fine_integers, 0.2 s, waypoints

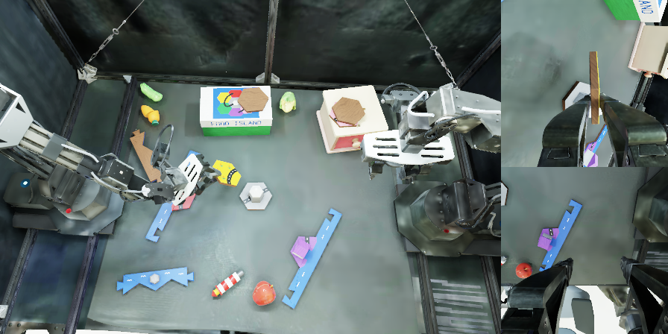R 3 -246 280, -1 -1 -100, 1 -100 1, 50. L 58 116 94, 50 -61 -62, 39 -48 78, 8. Camera -271 19 890, 41 1 -91, 5 -100 1
315,-24650,27958,31317,165,-164,4993,5801,11559,9397,21335,7629,3735,763

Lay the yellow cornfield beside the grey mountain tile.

316,-24658,27950,31331,164,-161,5066,5664,11660,7345,21930,6915,3055,0
